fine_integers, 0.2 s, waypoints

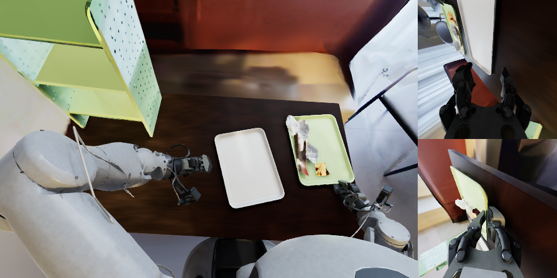R 326 -322 16, 82 5 -57, -57 -7 -82, 5. L 350 216 101, 17 -75 -65, -14 63 -76, 59. Camera 138 215 866, 39 -2 -92, 1 -100 3
32551,-32185,1600,-17180,15556,-8471,522,35000,21637,10064,-3046,27524,-12773,5940

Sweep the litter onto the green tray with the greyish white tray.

32271,-32139,1627,-17153,15581,-8384,2010,34999,21661,10051,-3061,27520,-12775,6023
